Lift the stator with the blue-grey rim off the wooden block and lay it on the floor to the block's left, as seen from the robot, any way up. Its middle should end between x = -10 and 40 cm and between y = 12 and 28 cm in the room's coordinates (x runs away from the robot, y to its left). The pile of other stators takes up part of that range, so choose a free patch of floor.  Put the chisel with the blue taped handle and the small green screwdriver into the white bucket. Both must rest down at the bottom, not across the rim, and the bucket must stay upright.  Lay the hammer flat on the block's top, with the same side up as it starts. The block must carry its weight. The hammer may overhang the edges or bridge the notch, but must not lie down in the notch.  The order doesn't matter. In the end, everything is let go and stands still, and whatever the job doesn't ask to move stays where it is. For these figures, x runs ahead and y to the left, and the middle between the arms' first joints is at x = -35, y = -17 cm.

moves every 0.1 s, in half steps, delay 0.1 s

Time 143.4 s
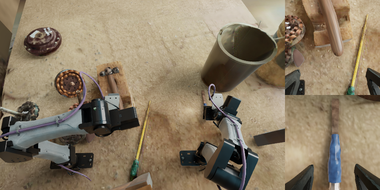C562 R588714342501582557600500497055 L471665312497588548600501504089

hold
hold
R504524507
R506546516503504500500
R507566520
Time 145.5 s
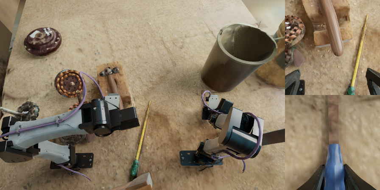C562 R589727348502579561600500496025 L471665312497588548600501504089

R498400473493504501490
R501394483
R502410480494504502490
R498460476488502505490
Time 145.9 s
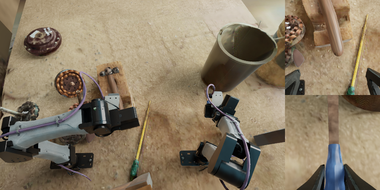C562 R589710347504578563600499496025 L471665312497588548600501504089

R497490479487502506490
R498498489493502504490
R504490499
R509482508
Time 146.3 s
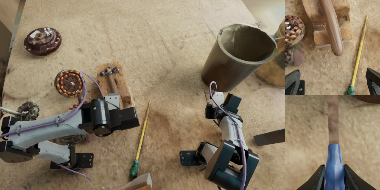C562 R587711343501582557600502495025 L471665312497588548600501504089

R510480512506502498490
R510480512507502496490
R510478515507500496490
R510478515507500496490
